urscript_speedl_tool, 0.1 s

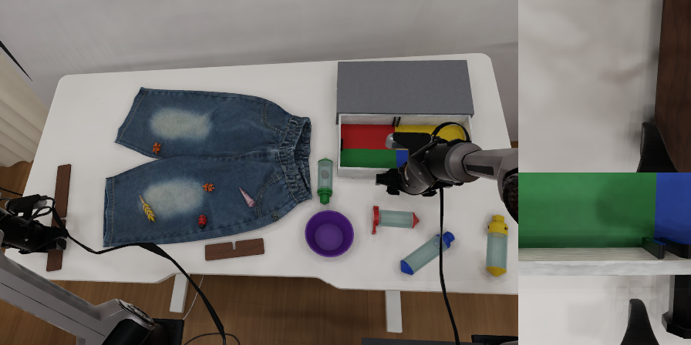R 209 823 326, 2 98 18, 99 0 -11, 42. L -619 843 231, -1 100 0, 99 1 14, 35. Camera 856, -13 90 42, 99 14 0

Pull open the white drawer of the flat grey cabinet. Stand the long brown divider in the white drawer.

speedl(in_tool([0.019, -0.007, -0.208, 0.03, 0.06, -0.01]), a=5) # right
rq_move(146) # right
speedl(in_tool([0.000, 0.000, 0.000, 0.00, 0.00, 0.00]), a=5) # left
rq_move(255) # left
